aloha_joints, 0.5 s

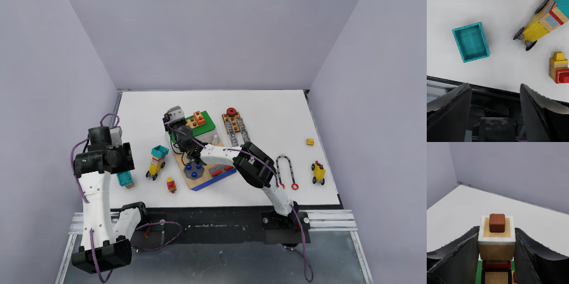R joints 59 129 91 47 33 -5, 406 188 213, 89 43 14, 43 -90 0, 31. L joints 14 52 65 -73 -1 -1, 164 343 203, 48 11 -87, 24 -97 0, 55. Camera -173 14 950, 51 -2 -86, -1 -100 1
[0.238, 0.908, 1.131, -1.274, -0.011, -0.015, 0.61, 1.024, 2.259, 1.583, 0.824, 0.577, -0.083, 0.34]

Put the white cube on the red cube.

[0.238, 0.908, 1.131, -1.274, -0.011, -0.015, 0.61, 1.025, 2.286, 1.585, 0.822, 0.579, -0.086, 0.19]
